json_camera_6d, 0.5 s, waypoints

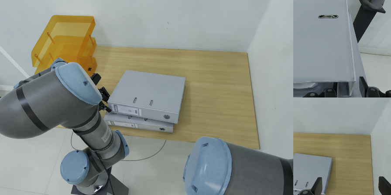R 252 -287 463, 11 7 99, 99 5 -11, 88. L -179 49 1014, 71 62 32, -26 66 -71, 36. Camera 979, -9 -51 -85
{"right": {"position": [0.252, -0.287, 0.463], "rotation": [0.054, -0.997, 0.063, 0.993, 0.047, -0.111], "gripper": 0.088}, "left": {"position": [-0.179, 0.049, 1.014], "rotation": [0.654, -0.419, -0.630, -0.257, 0.661, -0.705], "gripper": 0.036}}

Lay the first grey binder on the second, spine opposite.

{"right": {"position": [0.252, -0.287, 0.463], "rotation": [0.054, -0.997, 0.063, 0.993, 0.047, -0.111], "gripper": 0.088}, "left": {"position": [-0.169, 0.053, 1.014], "rotation": [0.656, -0.416, -0.629, -0.254, 0.663, -0.704], "gripper": 0.037}}
